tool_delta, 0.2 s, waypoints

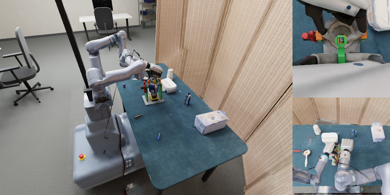R 73 611 973, -9 95 29, 97 2 23, 10, tips -6 112 102, -24 126 131, -28 82 82, -48 88 81, -64 89 70. L 66 665 1002, 20 71 -67, 96 -2 26, 20, tips -17 108 103, -2 127 134, 8 89 66, 27 85 67, 45 85 61. Camera 873, -1 65 76, 100 1 0

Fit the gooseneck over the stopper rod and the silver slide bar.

R500501501499500504490t500500500i500500500 L500500500500500500480i500500500r500500500
